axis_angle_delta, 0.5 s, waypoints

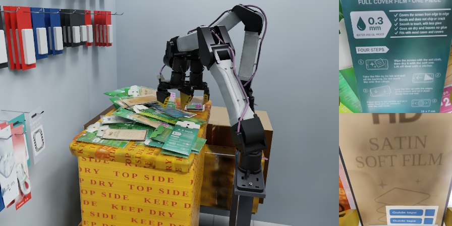R 222 -255 21, 1 5 -100, -100 -8 -1, 71. L 292 -111 56, 13 11 -99, -65 -74 -17, 93. Camera 76 1036 513, 18 -90 -39, -98 -20 0

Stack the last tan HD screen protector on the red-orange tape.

right position: 0.0 -0.1 0.0; rotation: -0.68 0.31 -0.67 0.5; gripper: 9.4
left position: 0.0 0.0 0.0; gripper: 9.4
